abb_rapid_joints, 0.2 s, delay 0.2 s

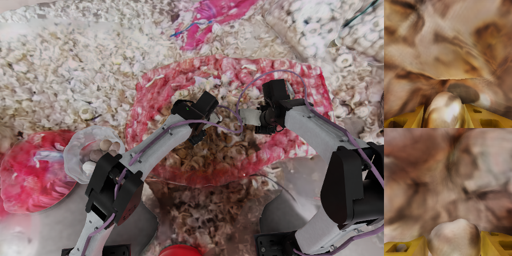R joints 4 115 74 -36 2 -77, 413 -278 64, 25 -3 -97, 96 -16 25, 40. L joints -42 140 115 -55 -6 17, 396 -25 59, 21 -5 -98, -83 -54 -15, 28. Camera 143 -4 789, 34 -2 -94, -7 -100 0
T_ROB_R: MoveAbsJ [3.8,114.8,74.3,-35.6,2.3,-76.8], vmax, fine, tool0;
T_ROB_R: g_MoveTo 39.7;
T_ROB_L: MoveAbsJ [-41.6,139.5,115.1,-54.8,-6.0,17.1], vmax, fine, tool0;
T_ROB_L: g_MoveTo 28.4;

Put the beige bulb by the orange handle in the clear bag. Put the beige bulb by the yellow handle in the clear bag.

T_ROB_R: MoveAbsJ [4.1,109.3,77.2,-45.2,2.4,-76.5], vmax, fine, tool0;
T_ROB_R: g_MoveTo 0.0;
T_ROB_L: MoveAbsJ [-42.2,136.2,118.4,-62.1,-6.1,16.5], vmax, fine, tool0;
T_ROB_L: g_MoveTo 0.0;
